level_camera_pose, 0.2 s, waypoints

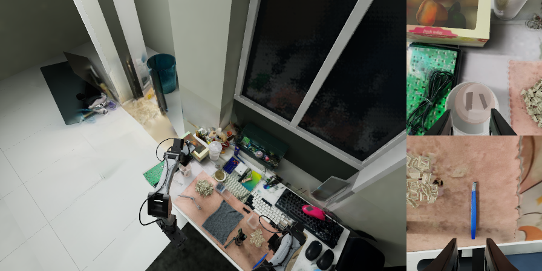R 358 1194 131, -16 98 -11, 63 1 -77, 24. L -102 1091 619, 25 86 45, 78 10 -62, 30. Camera 1301, 0 81 59, 100 0 0
R589799283484598489563501423024 L474773405525586545578510438030

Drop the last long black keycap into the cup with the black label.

done
